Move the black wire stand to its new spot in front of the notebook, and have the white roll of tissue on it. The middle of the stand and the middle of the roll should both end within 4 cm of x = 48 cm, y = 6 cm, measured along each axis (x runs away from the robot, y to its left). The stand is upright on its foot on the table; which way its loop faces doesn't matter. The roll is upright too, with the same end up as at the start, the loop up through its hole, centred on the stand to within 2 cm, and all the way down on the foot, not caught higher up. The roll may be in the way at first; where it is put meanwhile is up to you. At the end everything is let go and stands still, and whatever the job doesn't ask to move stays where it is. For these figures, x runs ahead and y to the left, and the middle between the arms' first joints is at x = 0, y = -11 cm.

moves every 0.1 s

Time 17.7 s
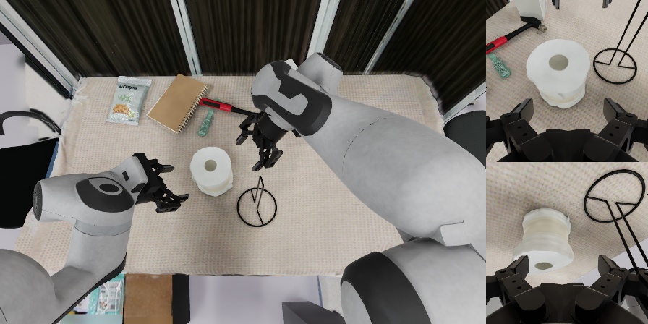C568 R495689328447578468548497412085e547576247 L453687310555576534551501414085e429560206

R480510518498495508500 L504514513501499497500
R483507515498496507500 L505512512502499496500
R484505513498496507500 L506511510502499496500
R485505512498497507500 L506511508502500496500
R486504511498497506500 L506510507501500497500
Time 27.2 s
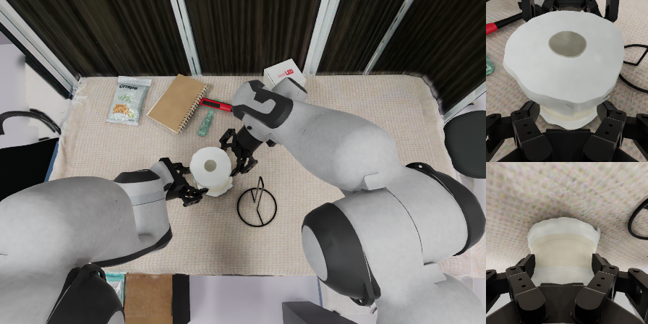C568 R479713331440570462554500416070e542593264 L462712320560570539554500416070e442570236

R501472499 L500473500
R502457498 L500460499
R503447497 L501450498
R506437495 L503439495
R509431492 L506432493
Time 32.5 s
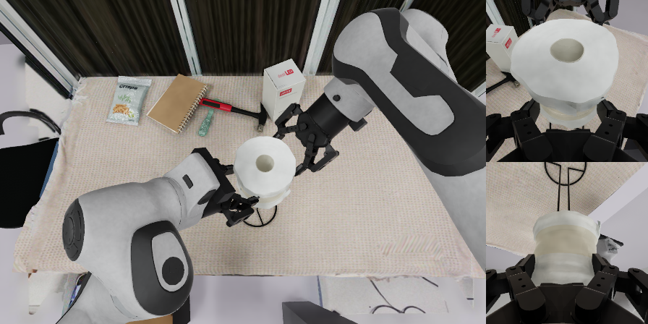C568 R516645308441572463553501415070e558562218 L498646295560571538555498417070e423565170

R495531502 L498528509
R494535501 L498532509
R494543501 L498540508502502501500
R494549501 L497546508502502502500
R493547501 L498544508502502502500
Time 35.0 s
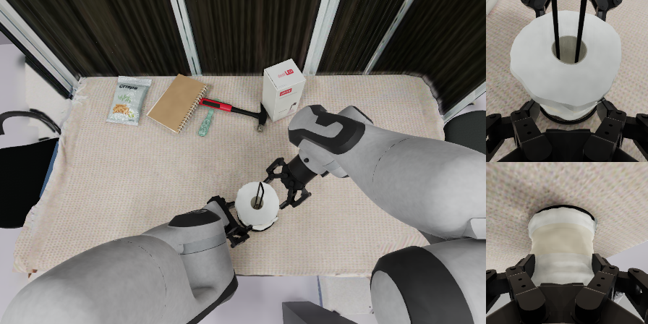C568 R515706303442571461555499416070e554574246 L495709291556575535555498417070e447564220

R494518512 L504507519506502496500
R494519512 L504507519505502496500
R494518512 L503505519505502496500
R494515512 L503503519505502496500
R494513513 L503501518505502496500
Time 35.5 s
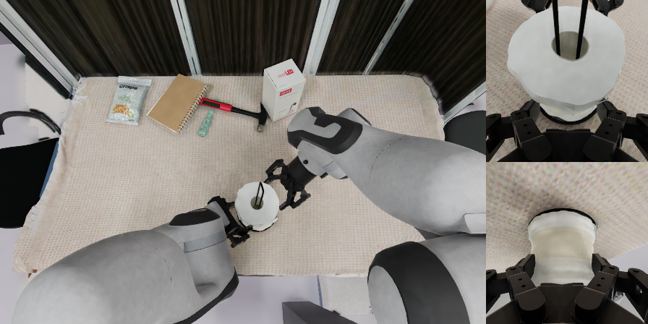C568 R515708303442571461555499417070e554575247 L495711291557574535555498417070e448565222

R494511513 L503500518505502497500
R495510512 L503499518506502497500
R497507510 L503499517505502497500
R499504508 L503500515505501497500
R501501504 L503501511503501497500
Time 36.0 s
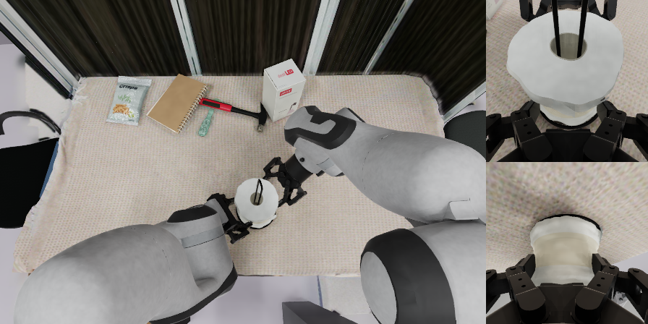C568 R513712306441571462554500416070e554577251 L495711294558572538554500416070e449566224

R501498501 L503500506
R501497499 L503500502
R501497498 L502499500
R500497497 L501498498
R500497497 L501498498
R500497497 L501499498
R501497497 L501499498
R501497497 L501499498
R501497497 L501499498
R501497497 L501499498
R501497497 L501499498
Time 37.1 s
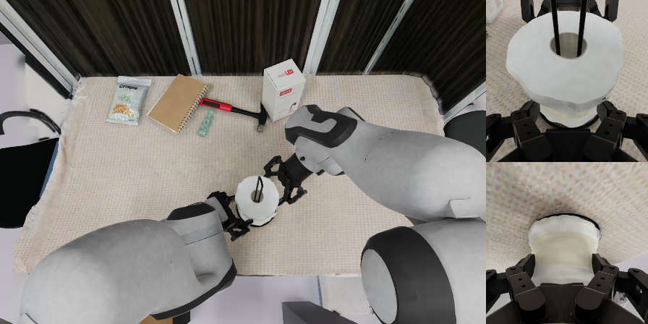C568 R513712307440571462554500416070e554578251 L496711296560571538554500416070e449567225

R501498497 L501499498
R501499497 L501499498
R501500498 L500499498
R501500498 L500499498
L500499498
L500499498
L500498499
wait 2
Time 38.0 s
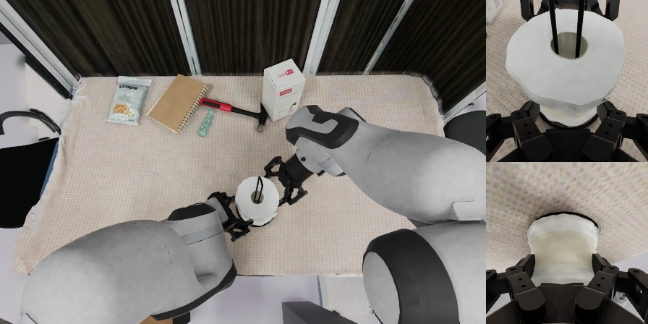C568 R513711306440571462554500416070e554577250 L496711296560571538554500416070e449567225

R501500500500499500515 L499498499500500500515
R502500501500499500515 L498498498500499500515
R502500501500499500512 L494498496499500502512
R503499503 L489498493498500504500
R507498506 L477495489496502507500
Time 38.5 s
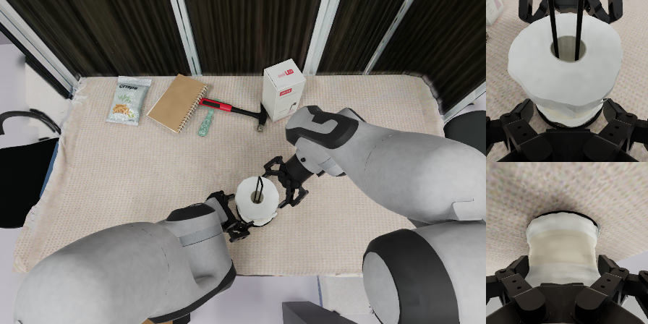C568 R513711306440570462554500416085e554577250 L495710295559571538553500415085e448566223

R510497508 L466491486494503511500
R513496510 L464478491493503513500
R515495513 L466466498493502514500
R516494515 L470457504494502514500
R515493516 L481452504495502515500
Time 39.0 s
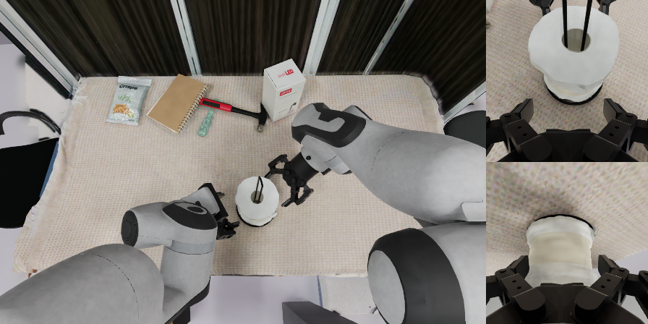C568 R517709307440570462554500416085e555577250 L486701294550583527547500412085e442562213

R514492515 L491451502495502515500
R513491515 L498451500495502515500
R510493513 L499463499496500512500e484496460
R510492512 L500462500496500513500e489498461
R509491512 L503461500495500513500
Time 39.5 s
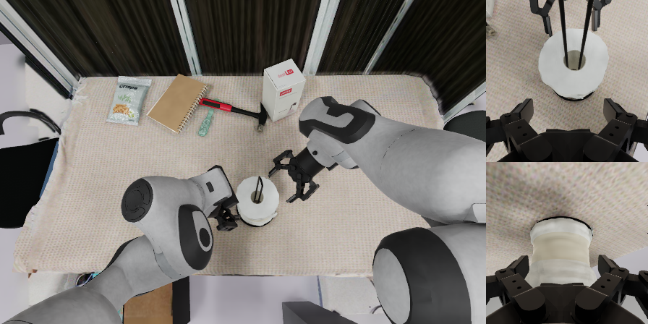C568 R520707309440570462554501416085e557576249 L487686295537591519542502409085e435560199

R510489512 L506458501494501514500
R509491512 L504468503496500510500
R508490512 L508467507496500510500
R508489511 L511467508495501511500
R508487511 L516463509493502513500
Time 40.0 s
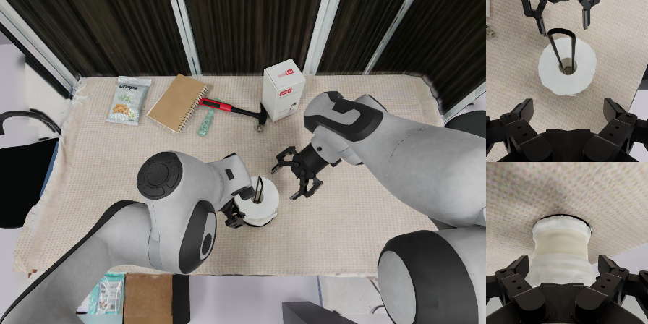C568 R522703310440570462555502416085e557575248 L491672294525596513539502408085e435560189

R507489510 L513470511495501510500
R508488510 L517470514495501511500
R507489510 L518473515495501511500
R507489510 L520474516494502511500
R507490510 L521478518494501510500
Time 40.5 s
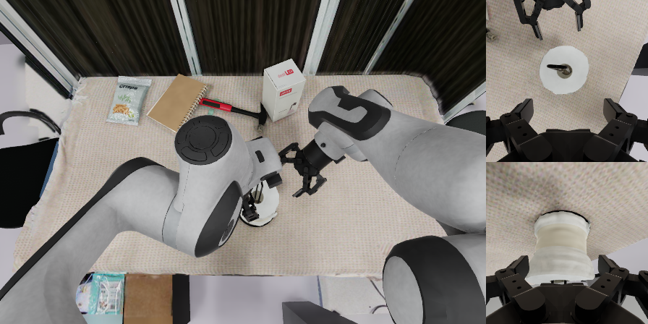C568 R524699311439570462555502416085e558574247 L497659295512599507535502406085e437560190

R506492510 L516487518495501507500
R506493509499501498500 L514493519496500506500
R505494509499501498500 L512497519496500506500
R505495509499501498500 L512498519496500506500
R505495509499501497500 L512498518496500505500
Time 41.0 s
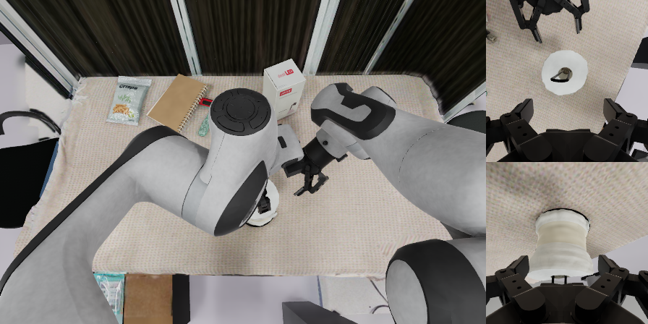C568 R524697312439570462555502416085e558574246 L502655297505600503533502406085e439560195

R505495509499501497500 L512499517497500504500
R505495509 L510499516497500504500
R504495508 L509500516497500504500
R504496508 L509500516498500504500
R504496508 L508501515498499503500
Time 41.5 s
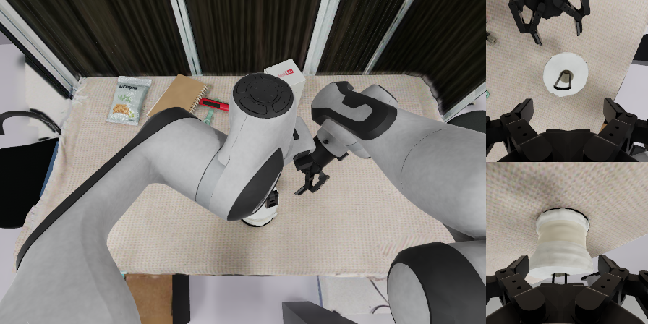C568 R524696312440570462555502416085e558573245 L505654299501600501532501405085e441560200

R504497508 L506502513
R504498508 L504503512
R504498508 L503503511
R504499508 L502503510
R503499508 L502502509
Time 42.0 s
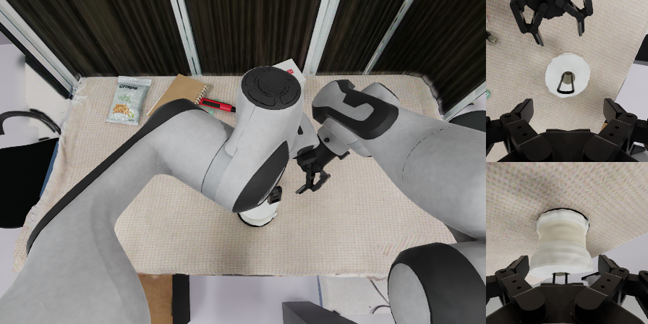C568 R525695313440571462554501416085e558573245 L506654301500600501533500406085e442560203

R502500506 L502502506
R500502504 L501501503
R499504502
R499505501
R499504500 L500499498
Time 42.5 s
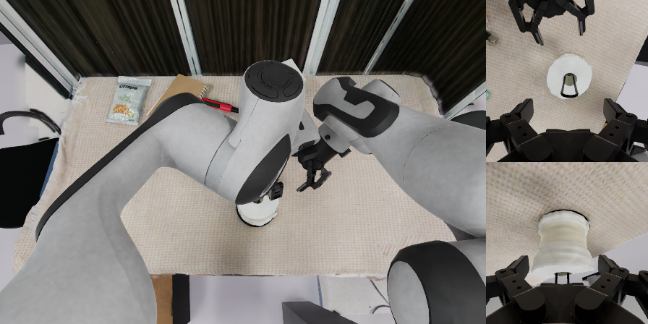C568 R526695314441571462554500416085e558573245 L506655303500600500533500406085e443561206

R499503500
hold
L498499499
L498499499
L498499499
L498499499
L498499499
L498499499
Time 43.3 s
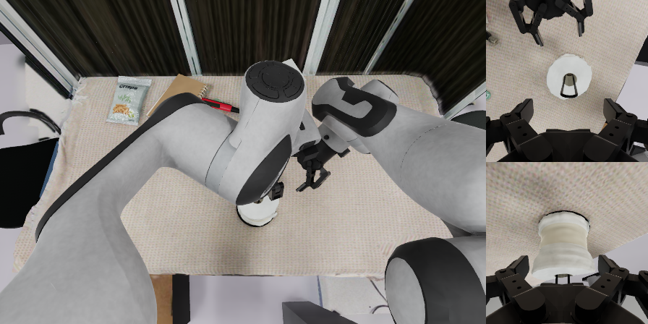C568 R526696314441571462554500416085e558574246 L507654303500600500533500406085e443561205

hold
hold
L499501499
L499502499
L499502499
hold
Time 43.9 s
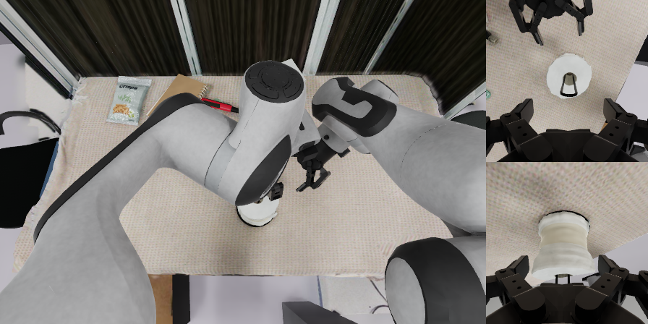C568 R526696314441571462554500416085e558574246 L506654302500600500533500406085e443561205

hold
hold
hold
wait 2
L501510500500502500474
L502519500500503500474
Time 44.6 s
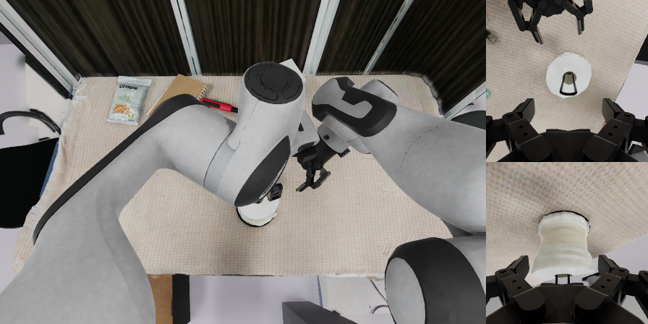C568 R526696314441571462554500416085e558574246 L506654302499600500533500406082e442561205

L502527501500504499477
L504529502501504499487
L506528503501505499500
L507524504501505499500
L508519504501505499500
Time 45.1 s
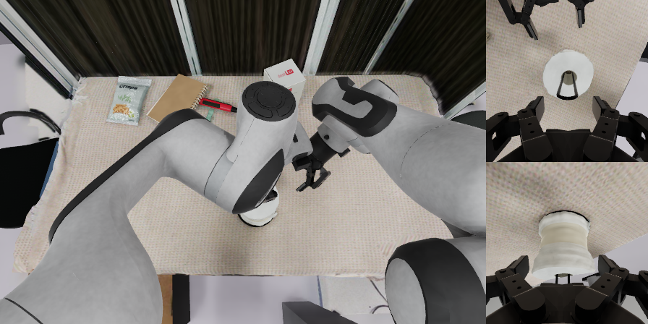C568 R526695314441571462554500416085e558574246 L504663301499600500532500405059e443561207

L509516504500505499500
L509514504500505498500
L509514504501504498500
L508513504501504498500
L508513503501504499500
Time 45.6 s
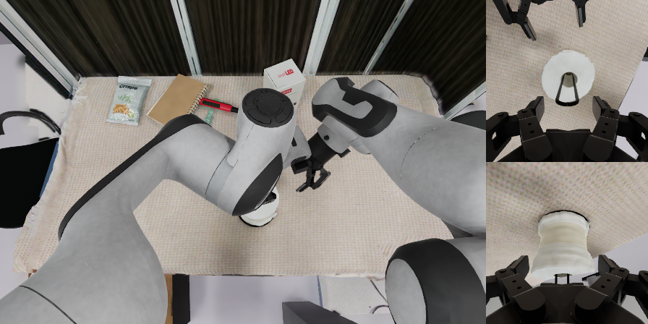C568 R526695314441571462554500416085e558574246 L505666301499600500531500405059e443561208

L508511503500504499500
L508509504500504499487
L509508504501504498487
L509507505501503498460
L508506504501503499460
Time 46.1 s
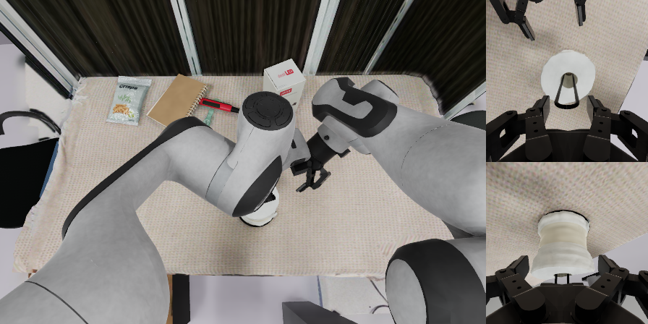C568 R526695314441571462554500416085e558574246 L505668301499600500530500405042e443561209

L508505504500503499460
L508505504500503499462
L508505504500503499472
L508505503500503499472
L508505503500502499472
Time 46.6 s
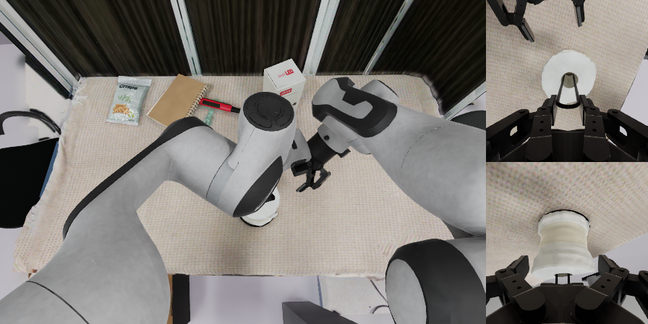C568 R526695314441571462554500416085e558574246 L505668301499600500528500404028e443561209

L507505503
L506505503
L505505503
L504505502
L504505502
L504505502
L504505502
L504505502
L504505502
L504505502
L504505502
L504505502
L504499502
L504492502
L502480502
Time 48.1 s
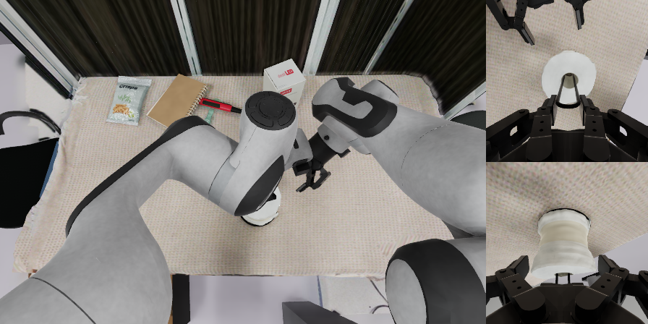C568 R526695314441571462554500416085e558574246 L506668302499600500527500404028e443561209

L501467502
L486459505
L471454507
L456461509
L448470509
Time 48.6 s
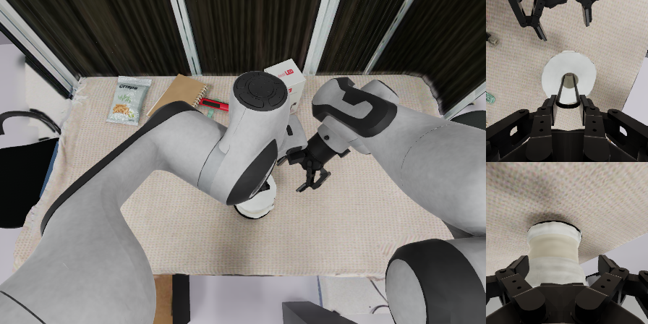C568 R526695314441571462554500416085e558574246 L500660306499600502526502404028e442561207

L454479506
L454485503
L454488501
L459488498
L456487499
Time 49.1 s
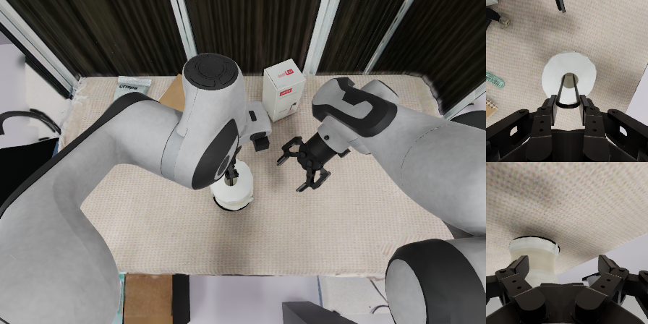C568 R526695314441571462554500416085e558574246 L485659312499600501526501404028e440561206

L454485500
L459485499
L456485500
L454486500
L458486498
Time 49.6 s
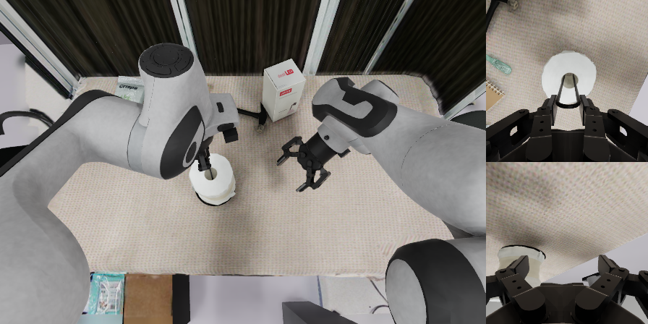C568 R526695314441571462554500416085e558574246 L471659316499600501527501404028e438560206

L455486499
L453486500
L458486499
L459494499
L463500499
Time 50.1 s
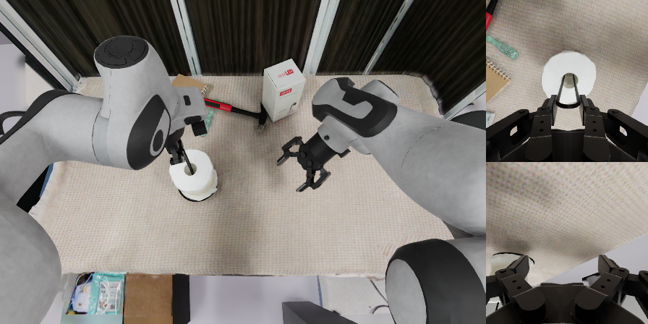C568 R526695314441571462554500416085e558574246 L456659320500600500527500404028e436560206

L467504499
L476509499
L485511500
L491511499
L494509499
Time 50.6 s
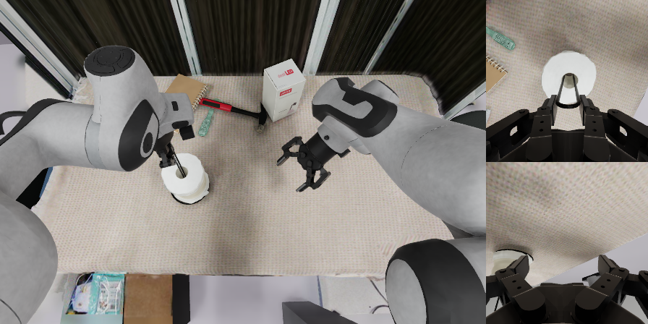C568 R526695314441571462554500416085e558574246 L450665320500600499527499404028e435561209

L494505498
L494503499
L494501499
L494499499
L494501498
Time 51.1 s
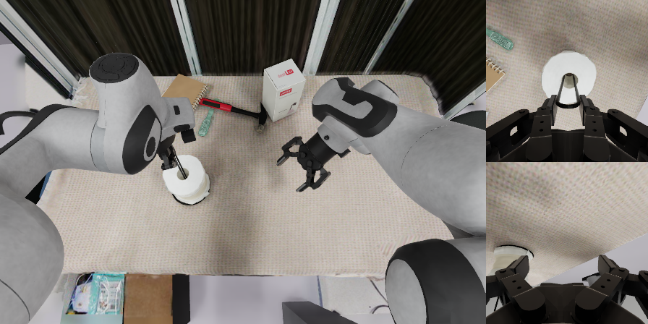C568 R526695314441571462554500416085e558574246 L450668320500600499527499404028e435561210

L494503498
L494503498
L494502497
L494502497
L494502497
L494502497
L494502497
L494502497
L494502497
L494501497501499500540
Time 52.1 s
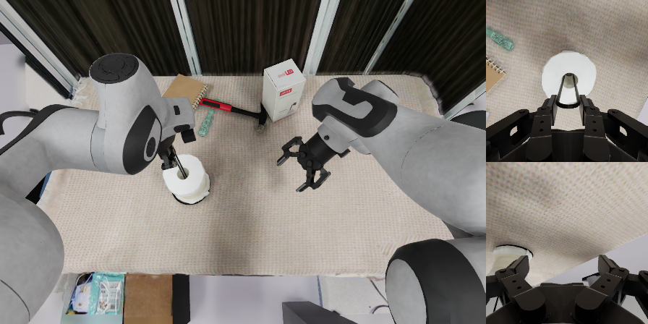C568 R526695314441571462554500416085e558574246 L450668320500600500527500404028e435561210

L494500497501499500540
L494488497501499500540
L494475497500499500540
L495455498500499500540
L495440497500500500531
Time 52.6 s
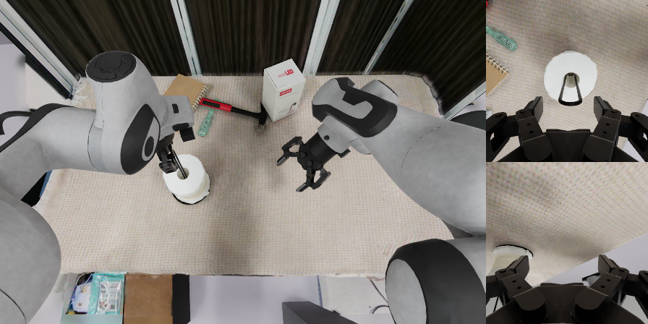C568 R526695314441571462554500416085e558574246 L450665321500600501527501404066e435561209

L495438495499500500523
L495443493499500500514
L495458492498499500505
L495471492
L495482492497499500500
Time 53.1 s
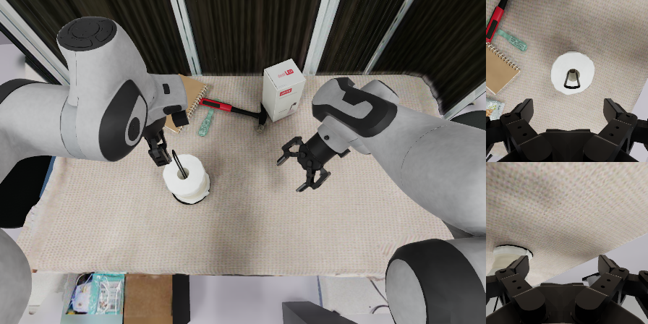C568 R526695314441571462554500416085e558574246 L450650321500600503527503404085e435560203

L495488493497500500500
L495489493497500500500
L495489493497500499500
L495489493497500499500
L496489493
L497490494
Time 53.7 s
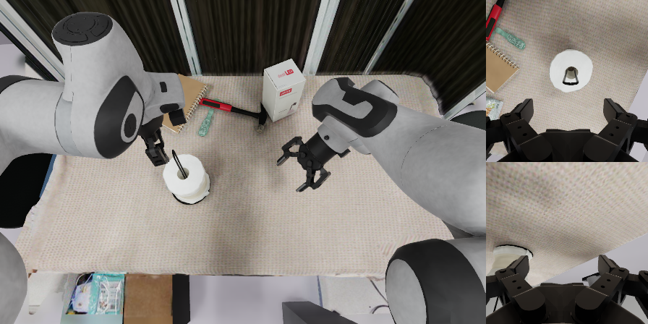C568 R526695314441571462554500416085e558574246 L449649320499600501527501404085e435560203

L499492496
L501496497
L502499498
L502501498
L501502499
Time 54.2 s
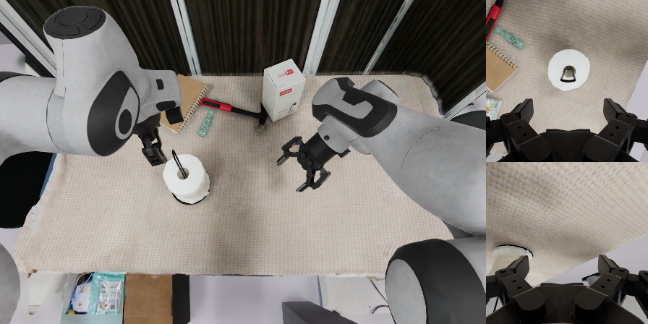C568 R526695314441571462554500416085e558574246 L449647319500600500527500404085e435560202

hold
hold
hold
hold
hold
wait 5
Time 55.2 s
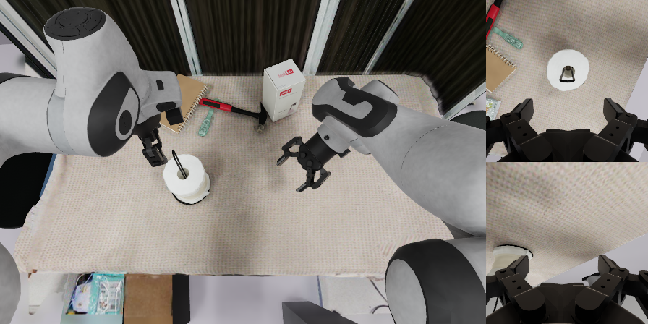C568 R526695314441571462554500416085e558574246 L449648319500600499527499404085e435560202

hold
hold
hold
hold
hold
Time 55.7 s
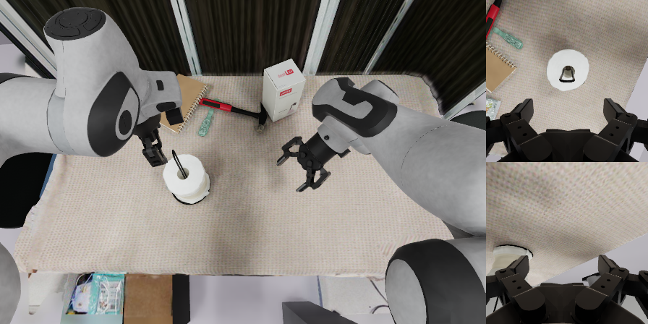C568 R526695314441571462554500416085e558574246 L449648319500600499527499404085e435560202

hold
hold
hold
hold
hold
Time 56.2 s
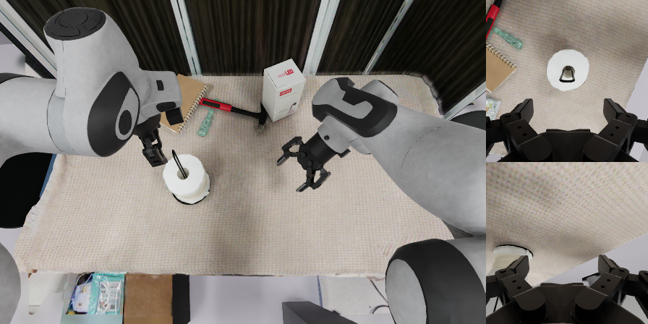C568 R526695314441571462554500416085e558574246 L449648319500600500527499404085e435560202

done
